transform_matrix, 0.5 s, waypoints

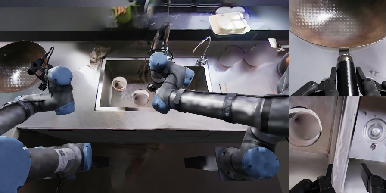R 397 -77 268, 2 -10 -99, 18 -98 10, 45. L 406 537 392, 33 68 -65, 90 -43 0, 33. Camera 1 3 1085, 40 1 -92, 0 -100 -1
right matrix: 0.984 0.179 0.021 0.397 0.180 -0.979 -0.099 -0.077 0.003 0.101 -0.995 0.268; gripper: 0.045
left matrix: 0.279 0.903 0.327 0.406 0.589 -0.430 0.684 0.537 0.758 0.002 -0.652 0.392; gripper: 0.033

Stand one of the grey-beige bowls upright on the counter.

right matrix: 0.972 0.235 0.027 0.420 0.236 -0.964 -0.124 0.069 -0.003 0.127 -0.992 0.160
left gripper: 0.000
